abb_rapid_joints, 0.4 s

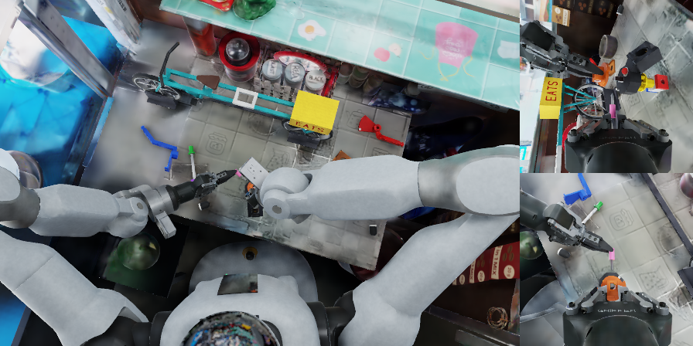R joints 64 61 -100 133 152 -27 37, 307 -40 147, 20 19 -96, 70 -72 0, 18. L joints 133 51 -36 -126 2 6 -46, 353 15 118, 36 -86 -35, -26 27 -93, 9. Camera 160 -41 1182, 17 -1 -98, -6 -100 0
T_ROB_R: MoveAbsJ [64.0,61.2,-99.8,133.5,152.1,-27.0,37.4], vmax, fine, tool0;
T_ROB_R: g_MoveTo 17.8;
T_ROB_L: MoveAbsJ [132.6,51.0,-36.1,-125.8,2.1,6.4,-46.0], vmax, fine, tool0;
T_ROB_L: g_MoveTo 9.0;

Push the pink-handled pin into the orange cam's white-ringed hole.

T_ROB_R: MoveAbsJ [63.7,61.3,-100.0,133.5,151.7,-26.6,37.4], vmax, fine, tool0;
T_ROB_R: g_MoveTo 4.2;
T_ROB_L: MoveAbsJ [133.2,51.3,-36.4,-125.4,2.0,6.6,-45.9], vmax, fine, tool0;
T_ROB_L: g_MoveTo 0.0;
